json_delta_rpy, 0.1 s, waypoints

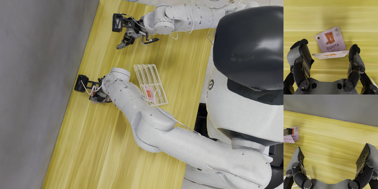R 505 -236 178, 78 15 -61, 17 -99 -3, 118. L 553 -3 71, 45 -1 -89, -4 -100 0, 82. Camera 294 298 1467, 4 -22 -97, -98 -19 0

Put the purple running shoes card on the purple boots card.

{"right": {"position": {"x": 0.0, "y": -0.7, "z": 0.1}, "rotation": {"roll": 0.0, "pitch": 0.1, "yaw": -0.1}, "grip": 1.00}, "left": {"position": {"x": 8.7, "y": -0.2, "z": -12.6}, "rotation": {"roll": -0.1, "pitch": -0.1, "yaw": 0.7}, "grip": 0.66}}
